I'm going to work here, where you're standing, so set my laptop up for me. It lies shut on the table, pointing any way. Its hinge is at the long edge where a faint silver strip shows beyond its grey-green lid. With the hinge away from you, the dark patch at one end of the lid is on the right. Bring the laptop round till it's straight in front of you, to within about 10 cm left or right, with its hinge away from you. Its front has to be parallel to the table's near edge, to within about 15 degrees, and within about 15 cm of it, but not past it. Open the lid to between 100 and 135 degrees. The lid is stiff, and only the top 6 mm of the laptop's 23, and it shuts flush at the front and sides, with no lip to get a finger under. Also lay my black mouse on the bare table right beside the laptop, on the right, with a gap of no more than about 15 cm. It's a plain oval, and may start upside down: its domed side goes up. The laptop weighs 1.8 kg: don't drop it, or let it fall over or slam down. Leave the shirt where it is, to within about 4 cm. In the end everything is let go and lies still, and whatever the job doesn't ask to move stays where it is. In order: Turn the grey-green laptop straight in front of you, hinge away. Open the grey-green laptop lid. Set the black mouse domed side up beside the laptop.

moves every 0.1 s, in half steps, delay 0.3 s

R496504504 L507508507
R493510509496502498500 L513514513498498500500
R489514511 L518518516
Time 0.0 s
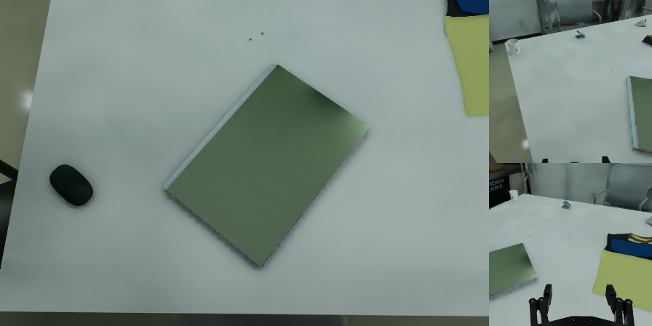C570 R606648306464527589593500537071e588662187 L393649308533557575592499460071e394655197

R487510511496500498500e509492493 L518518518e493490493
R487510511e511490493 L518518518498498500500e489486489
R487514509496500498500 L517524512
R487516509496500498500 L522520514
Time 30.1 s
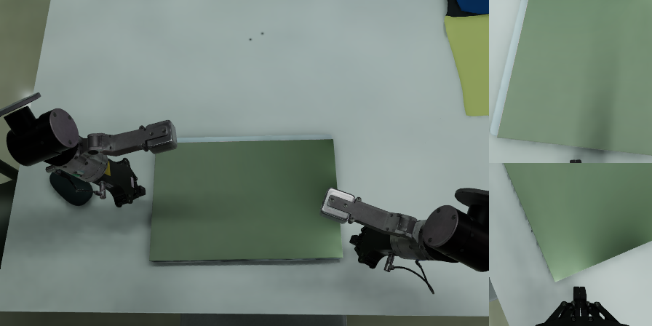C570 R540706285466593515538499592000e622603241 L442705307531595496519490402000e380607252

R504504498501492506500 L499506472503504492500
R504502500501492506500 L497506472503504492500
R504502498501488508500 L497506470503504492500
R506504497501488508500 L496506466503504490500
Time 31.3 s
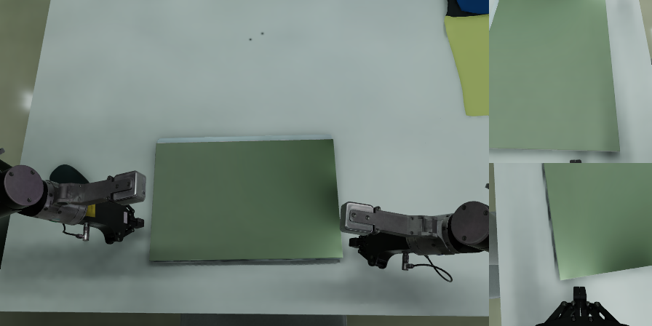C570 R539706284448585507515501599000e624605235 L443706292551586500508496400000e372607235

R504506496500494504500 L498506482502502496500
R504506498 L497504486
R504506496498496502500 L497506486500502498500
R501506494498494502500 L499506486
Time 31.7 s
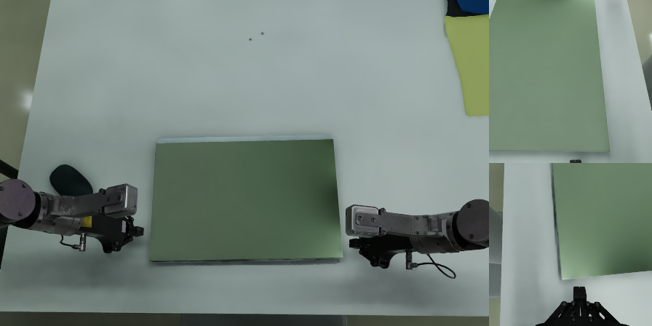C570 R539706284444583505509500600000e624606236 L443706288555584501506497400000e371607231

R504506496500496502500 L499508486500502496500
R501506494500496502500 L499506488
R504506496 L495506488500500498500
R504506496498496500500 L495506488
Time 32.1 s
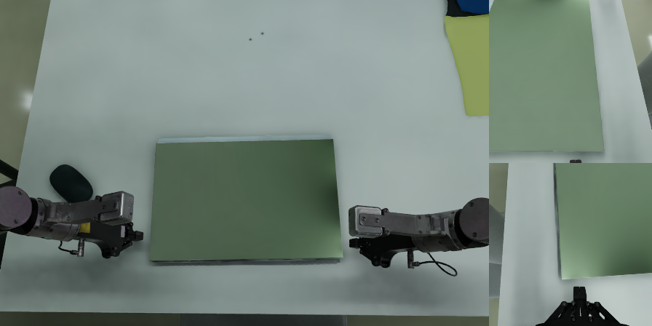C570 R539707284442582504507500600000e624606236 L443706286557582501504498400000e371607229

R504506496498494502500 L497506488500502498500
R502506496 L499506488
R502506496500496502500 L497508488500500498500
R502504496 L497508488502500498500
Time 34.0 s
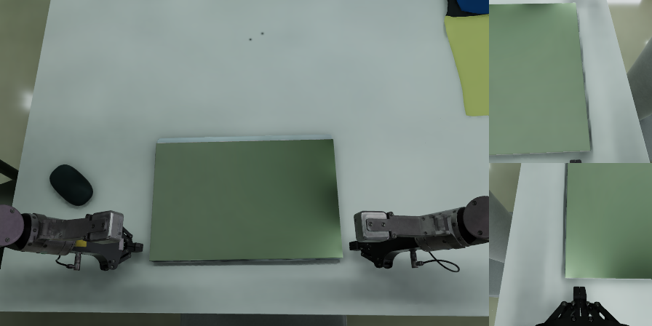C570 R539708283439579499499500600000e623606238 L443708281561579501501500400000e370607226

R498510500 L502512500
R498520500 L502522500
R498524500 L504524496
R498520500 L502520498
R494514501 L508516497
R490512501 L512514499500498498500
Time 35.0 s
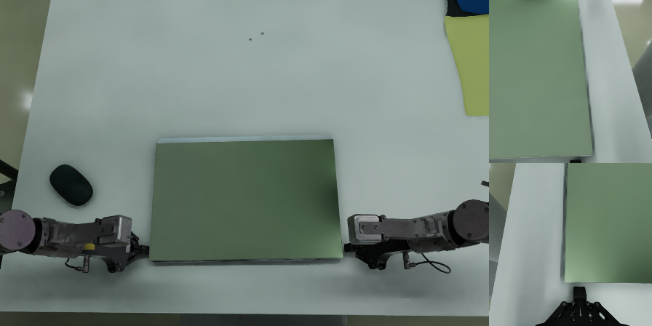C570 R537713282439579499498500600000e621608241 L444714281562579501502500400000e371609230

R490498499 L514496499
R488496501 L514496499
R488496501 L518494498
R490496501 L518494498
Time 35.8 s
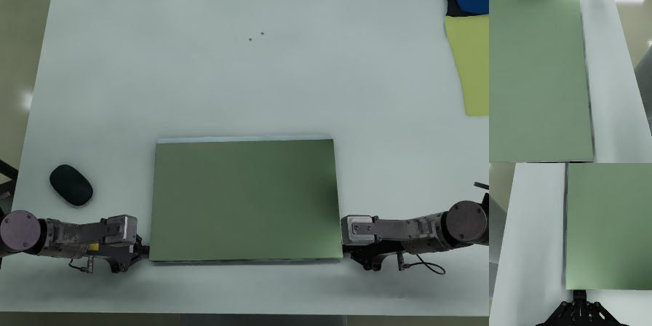C570 R536714282439579499499501600000e621609242 L445714281561580502503500400000e371609231

R490490501 L518494498
R490488501 L516492498
R490488501 L516492498
R490486503 L516494498
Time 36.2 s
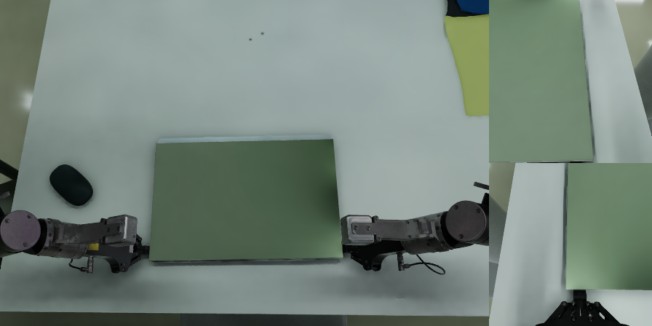C570 R536714282440580499499501600000e621609242 L445714281561580502503500400000e371609231

R490486503 L516494498
R488484503 L518492498
R488484503 L516492498
R488482503 L516494498
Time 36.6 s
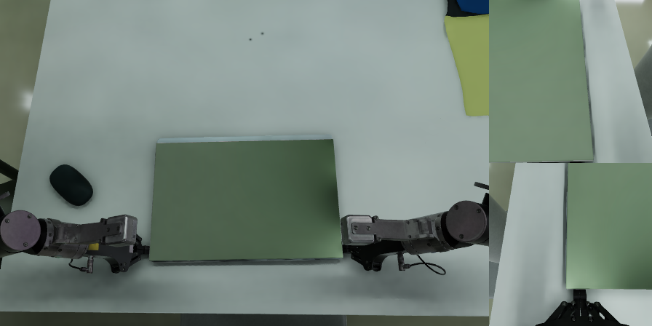C570 R536713282440580499499501600000e621609242 L445714281561580502503500400000e371609231

R488482501 L516494498
R486480501 L516492498
R486480503 L516492498
R486478503 L516494498
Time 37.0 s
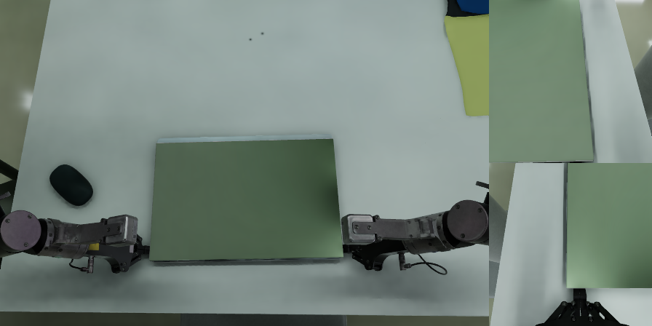C570 R536713282440580499500501600000e622609241 L445714281561580502503500400000e371609231

R488480503 L516494498
R498490504 L516492498
R498492504 L516492498
R500490504 L516494498
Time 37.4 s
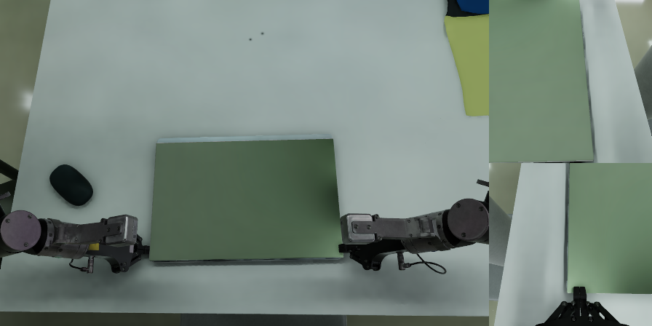C570 R534710282439579498498501600000e622608240 L445714281561580502503500400000e371609231

R500492504 L516494498
R500494504 L516492498
R500496504 L516492498
R500496504 L516494498
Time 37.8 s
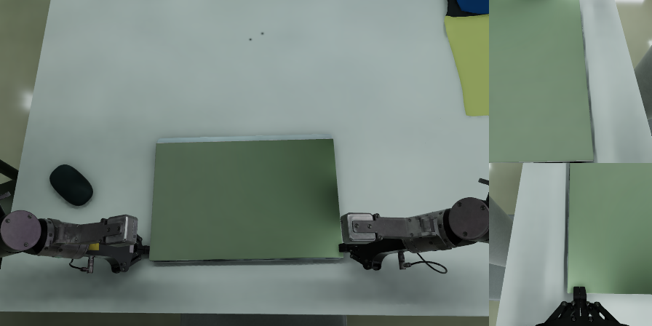C570 R534709282439579498498501600000e622608240 L445714281561580502503500400000e371609231

R500496504 L516494498
R500498504 L516492498
L516492498
L516494498
L516494498
L516492498
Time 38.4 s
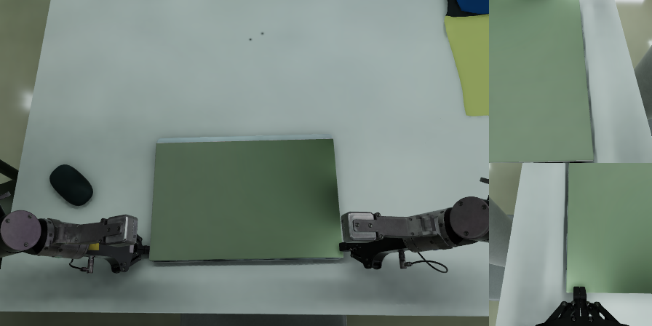C570 R534708282439579499499500600000e622608240 L446714281561580502503500400000e371609231

L516492498
L516494498
L516494498
L516492498
R514504502 L516492498
R530508503 L516494498
R526522501 L516494498
R512534499 L516492498
R497532494 L516492498
R491524493 L516494498
R489510493 L516494498
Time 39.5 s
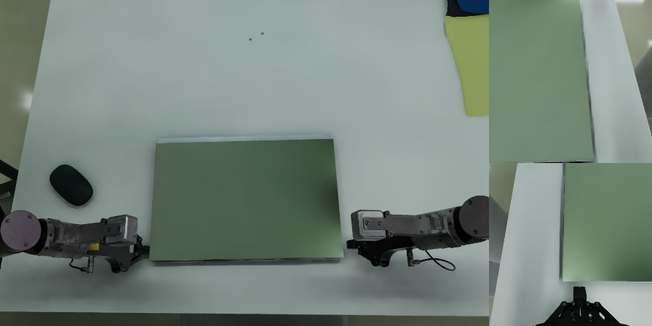C570 R538710284438579500499500600000e622608239 L445714281561580502503500400000e371609231

R489504493 L516492498
R487500493 L516492498
R487498493 L516494498
R487498493 L516494498
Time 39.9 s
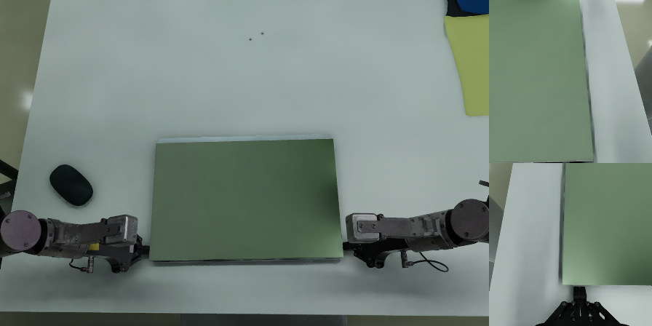C570 R537714283439579499499500600000e621609241 L445714281561580502503500400000e371609231

R485498494 L516492498
R485498494 L516492498
R485498494 L516494498
R485496494 L516494498
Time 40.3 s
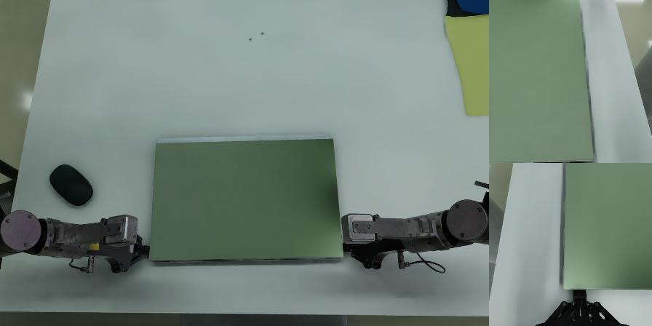C570 R536714283439580499499500600000e621610242 L445714281561580502503500400000e371609231

R485496494 L516492498
R485494494 L516492498
R485492494 L516494498
R485492494 L516494498
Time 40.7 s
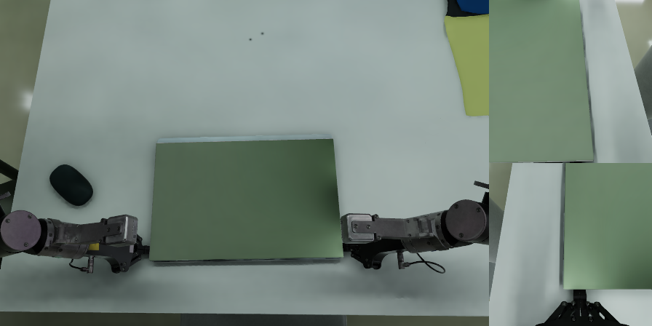C570 R536714283440580500500500600000e621609242 L445714281561580502503500400000e371609231

R485490494 L516492498
R485490494 L516492498
R487490495 L516494498
R487488495e503504492 L516494498
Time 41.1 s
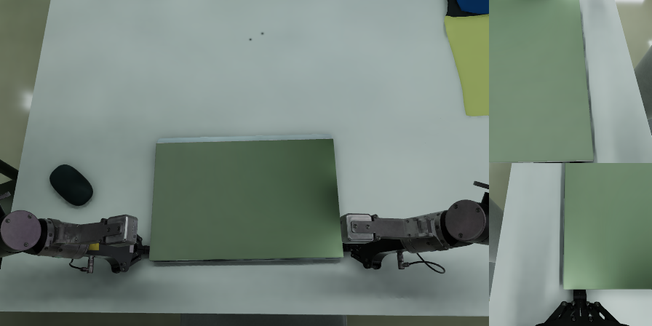C570 R536714283440580500500500600000e621609242 L445714281561580502503500400000e371609231

R487486495e503504490 L516492498
R487486495 L516492498
R487486495 L516494498
R487484495 L516494498
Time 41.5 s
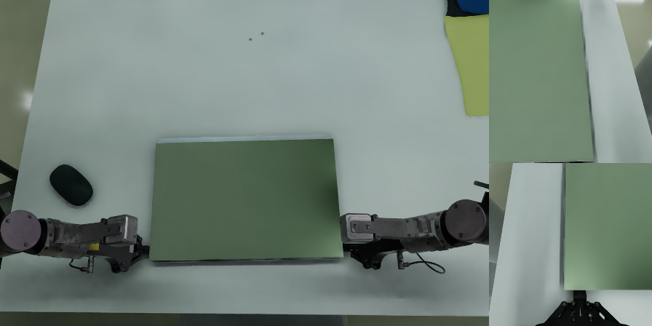C570 R536713283440580500500500600000e621610241 L446714281561580502503500400000e371609231

R485482496 L516492498
R488482501 L522492500e503502508
R488482501 L518494500
R486480498 L516494500
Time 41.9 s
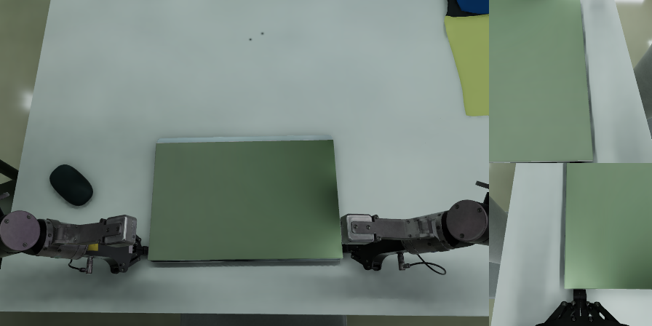C570 R536712282440580499500501600000e622610240 L445714281560580502503499400000e371609231

R483478496 L514492499
R483482496 L514492499
R483486496 L514494499
R483486496 L514494501
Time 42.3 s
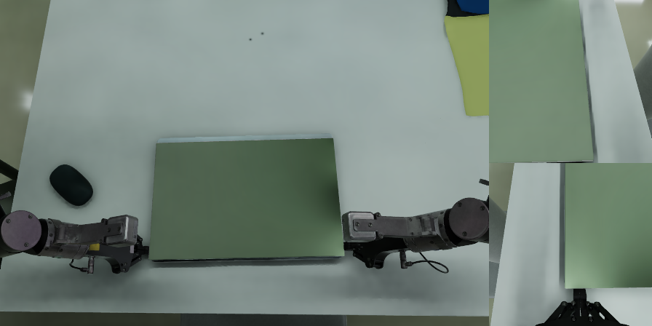C570 R536711283441580500500501600000e622609239 L446714281561580501503500400000e371609231

R483486496 L514492501
R483488496 L514492499
R483488496 L514494499
R483488496 L514494499
R483488496 L514492501
R483488496 L514492501
R483488496 L514494499
R483488496 L514494499
R483488496 L514492499
R483488496 L514492499
R496494496 L506494499
R506498499 L496496498
R510500501 L494496499
R508512501 L496490500
R506522499 L498484502
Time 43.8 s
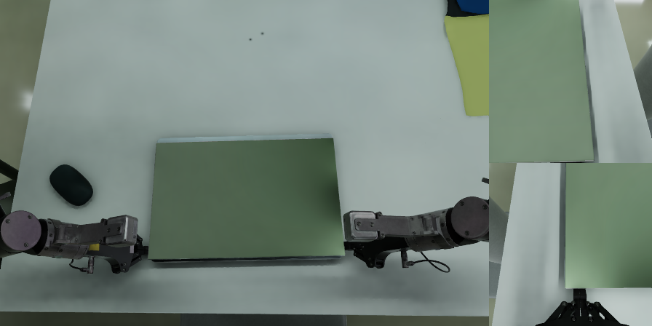C570 R536710283439580499499500600000e622609239 L446714281561579501503500400000e371609231

R500520498 L508484503
R495512494 L516490502
R493504495 L516492502
R495500494 L514490502
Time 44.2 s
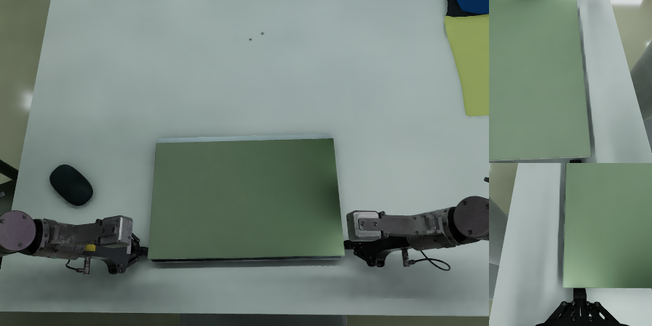C570 R536710283438578499498500600000e622609239 L445713280562579501502499400000e371609230

R498498498 L510488503
R496494498 L508486503
R496488500 L506482503
R496482500 L504480504
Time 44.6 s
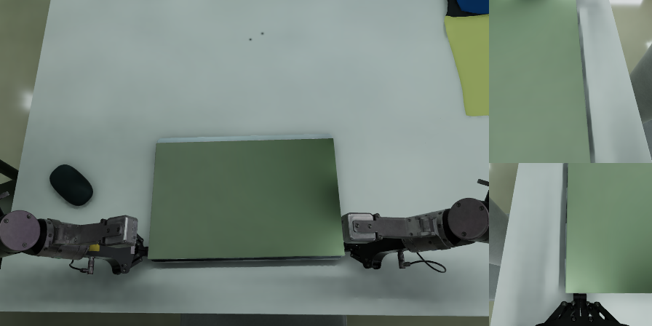C570 R535711283439579499499500600000e622610240 L447712280562579501502499400000e371609230

R492474505 L509472507
R489470509 L511466509
R485466512 L515462510
R483464510503500506500 L519462512502498496500
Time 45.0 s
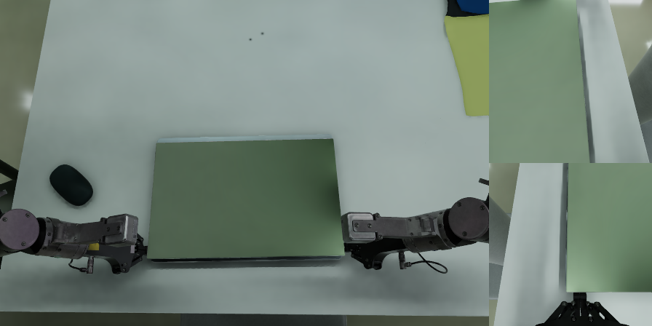C570 R535710282439579499499501600000e622609239 L447710280561579501502499400000e371608229

R485466508503502506500e504502485 L519464510501498494500
R487468507503502508500 L517464508503498492500
R487466507501502510500 L515462510503498492500
R487466507501504510500 L513460511503498490500
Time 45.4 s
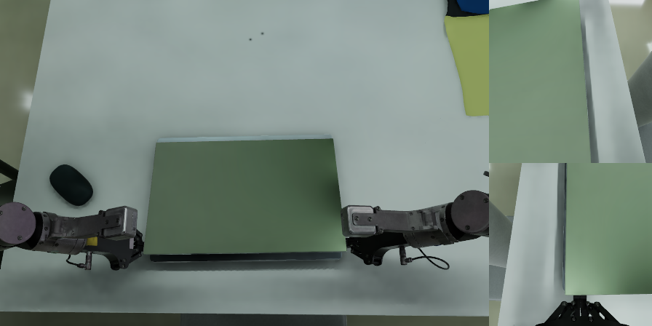C570 R534704284439579499500501600000e623608238 L448705281561579501504499400000e370607227

R487466509501504508500 L513462511503496490500
R489466511503504508500 L513462513503496492500
R491466513503504508500 L511462513503498492500
R493464513503504510500 L511462513503498490500
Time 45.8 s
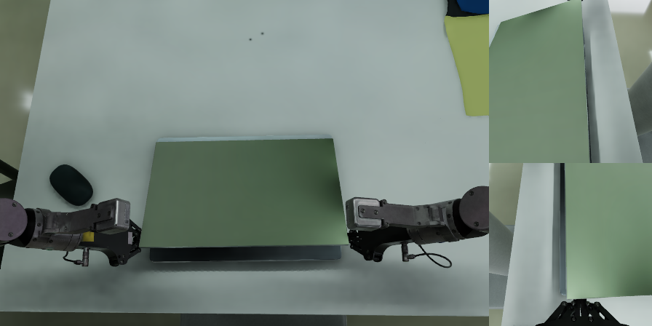C570 R533699285435576501503501600000e624608235 L449699283565576503507499400000e370607224

R494464515503504510500 L509462513503496490500
R493468513501502508500 L509466511501496492500
R494470515503502506500 L507466513501498494500
R496468519503504508500 L508466515503498492500
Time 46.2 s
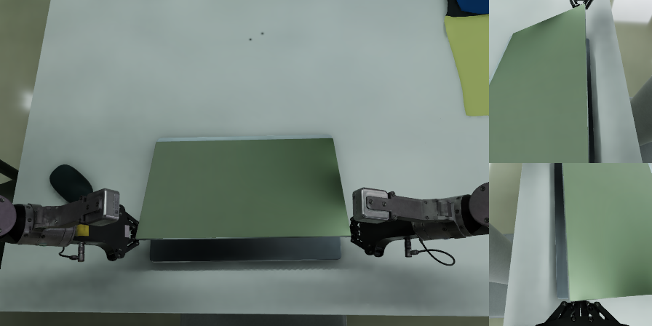C570 R532693287432573504506501600000e625607232 L450694285568573506510499401000e370606221

R496466519503506508500 L508464517503496492500
R498468520503506508500 L506466517503496492500
R498472518503504508500 L506470515503498494500
R498474520503504508500 L504470516503496492500
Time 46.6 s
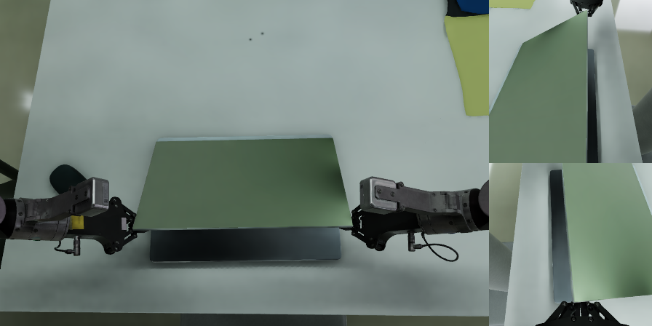C570 R531688289429570505509501600000e625606231 L450688288571570508513499401000e370606220

R498472522503504508500 L504468520503496492500
R501470524503504506500 L502468522503496492500
R501470524505506506500 L500470522503496494500
R500474522505506506500 L500474520503496494500
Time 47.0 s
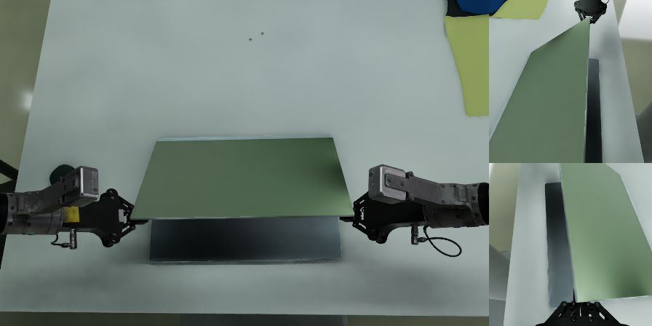C570 R531684291426567508512502599000e625606230 L451684290573567511516499401000e369606219

R501476524503506506500 L500474522503496494500
R501476528503506508500 L501472524503494494500
R501474530505504508500 L501472526503494494500
R501474528503504506500 L499472526503494494500
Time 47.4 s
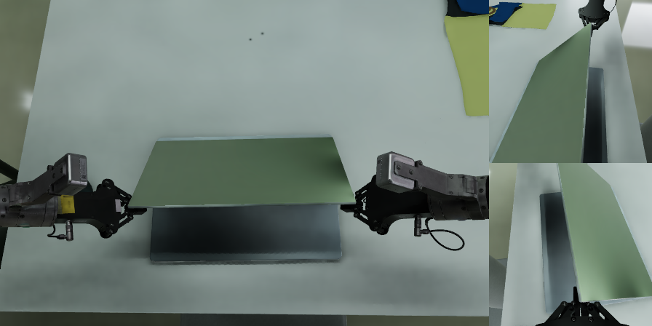C570 R531679295423563511515501599000e626605229 L451679294576563514519499402000e369606218

R503478526503506506500 L499476524503496494500
R503480528505506506500 L501476524503496494500
R503480530505506506500 L501476526503496494500
R504478534503506506500 L501474528505496493500
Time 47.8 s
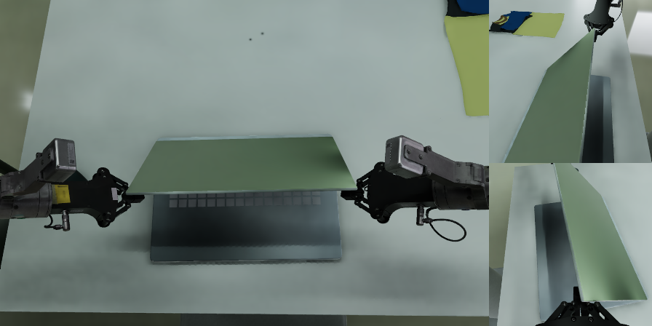C570 R530674299421559513518502598000e625605229 L451675298578560517523499403000e369605219

R504478534503506506500 L499474530505496493500
R505482530505506506500e500510500 L499476526503496494500
R505482530505506506500e500510500 L501478526503496494500
R505486530503508506500 L501478528503494494500
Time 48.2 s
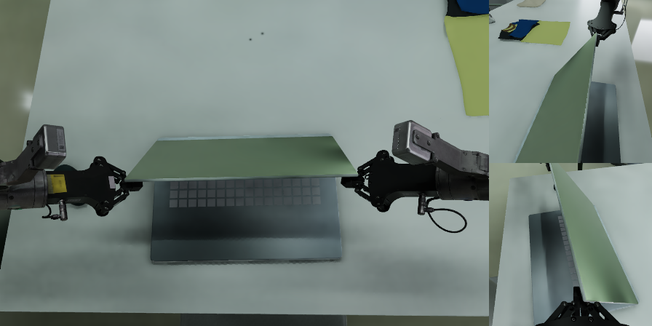C570 R530670303418556516521502598000e625605230 L451671302580556520525499403000e370605220

R505488532503508506500 L501478530503494494500
R506486534503506506500 L499476532505494493500
R505488530502506504500 L499478528505496493500
R505490530502506504500 L499480530505496493500
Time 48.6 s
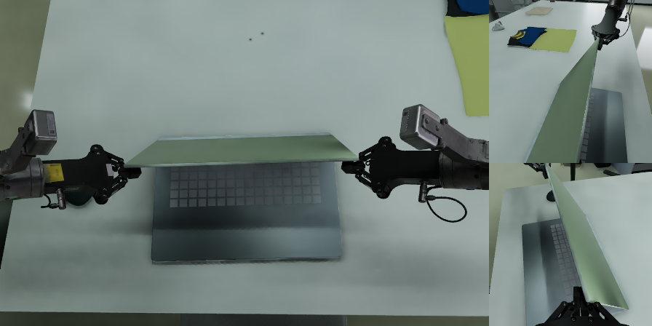C570 R530667307417552520523501597000e625606230 L451668306582553523528498404000e370605221

R506490534502508504500 L499480532505494493500
R506490536503508506500 L500478534505494493500
R506492534503506506500 L498480534505494493500
R507494529502506504500 L499482532503496494500
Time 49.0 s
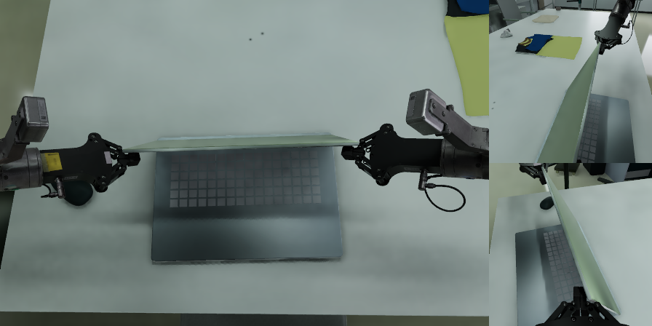C570 R529664312415548523526501596000e625607232 L451666310583549526531498405000e370605223

R507494529500506504500 L499484532503496494500
R505496532500506504500 L498484534505494493500e501512510
R506498534502506504500 L498484534505494493500e501514510
R505498532503508506500 L498486534503492494500
